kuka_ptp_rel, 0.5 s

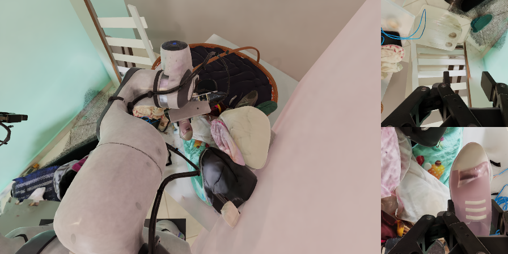R joints -13 -12 3 -126 -3 107 -28, 442 -345 323, -13 -4 -99, -30 95 0, 47. L joints -32 -54 31 -151 31 128 -13, 422 266 406, 47 -7 -88, 16 99 0, 45. Camera 96 -374 975, 44 0 -90, -1 -100 0

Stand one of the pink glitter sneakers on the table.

R: PTP_REL {A1 5.62, A2 -6.26, A3 1.19, A4 -20.98, A5 -3.10, A6 11.81, A7 -15.31}
R: GRIP(6.0)
L: GRIP(44.3)
